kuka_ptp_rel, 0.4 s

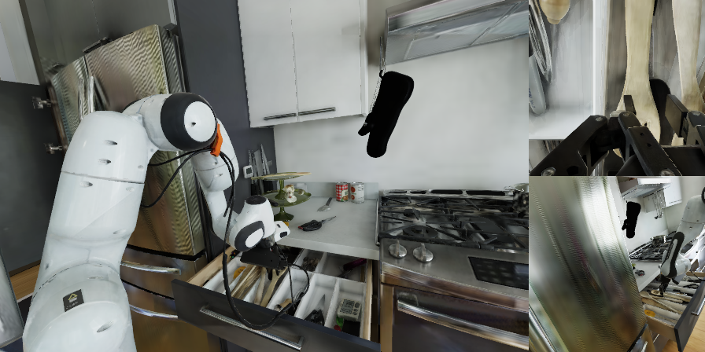R joints -22 19 16 -140 12 178 -24, 553 -57 -84, 31 5 -95, -5 100 3, 32. Camera -130 -414 431, 87 46 -17, 45 -89 -9

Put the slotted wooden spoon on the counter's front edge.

PTP_REL {A1 -14.39, A2 1.07, A3 13.39, A4 -5.90, A5 -0.07, A6 9.68, A7 -3.57}
GRIP(30.5)
